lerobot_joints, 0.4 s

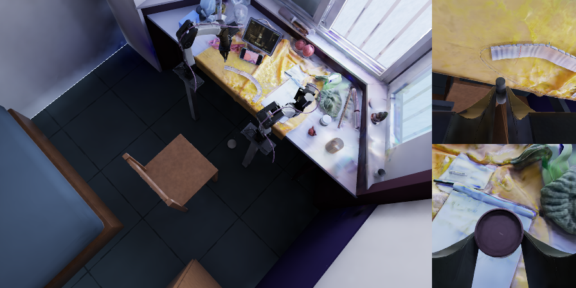R joints -15 78 31 25 -30 -12, 380 -348 130, 90 28 -33, 30 -95 0, 51. L joints -16 87 62 -57 7 -47, 242 212 100, 10 -15 -98, 50 -85 18, 12. Camera -580 -503 1650, 21 20 -96, 70 -71 0
{"right_j1.pos": -14.6, "right_j2.pos": 78.1, "right_j3.pos": 31.2, "right_j4.pos": 24.6, "right_j5.pos": -29.8, "right_j6.pos": -11.9, "right_grip.pos": 58, "left_j1.pos": -16.0, "left_j2.pos": 87.5, "left_j3.pos": 62.4, "left_j4.pos": -57.0, "left_j5.pos": 6.6, "left_j6.pos": -47.5, "left_grip.pos": 13}

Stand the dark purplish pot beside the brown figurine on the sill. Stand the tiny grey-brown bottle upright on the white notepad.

{"right_j1.pos": -23.4, "right_j2.pos": 83.1, "right_j3.pos": 35.8, "right_j4.pos": 23.6, "right_j5.pos": -27.7, "right_j6.pos": -10.6, "right_grip.pos": 10, "left_j1.pos": -26.6, "left_j2.pos": 87.5, "left_j3.pos": 62.8, "left_j4.pos": -47.1, "left_j5.pos": 5.1, "left_j6.pos": -39.7, "left_grip.pos": 0}
